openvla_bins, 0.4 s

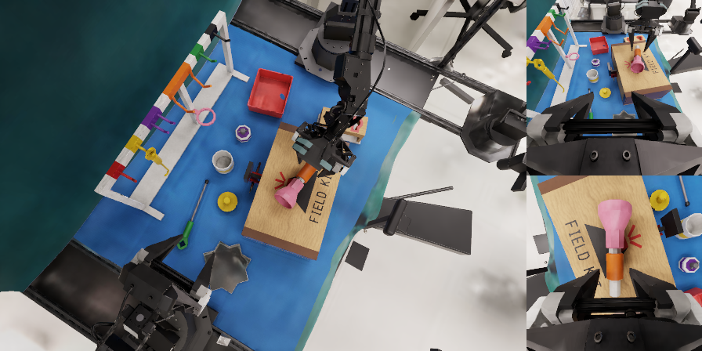R 121 -21 783, -28 56 78, -79 -59 14, 53. L -134 143 597, 41 -61 68, 88 46 -12, 68. Camera 891, 0 -25 -97

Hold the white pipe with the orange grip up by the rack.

125 134 136 127 127 129 201 128 128 128 128 128 128 255
